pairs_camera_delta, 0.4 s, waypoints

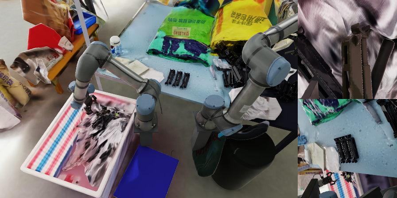R 774 -305 1199, -65 12 75, 52 79 32, 88. L -466 80 1786, 34 60 73, 29 -80 52, 87. Camera 1968, 0 -62 -79

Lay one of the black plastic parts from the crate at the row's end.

R: position x=-1 y=+0 z=+0 | L: position x=+6 y=+18 z=+26 rotation rx=-0.8 ry=+0.3 rz=-1.4
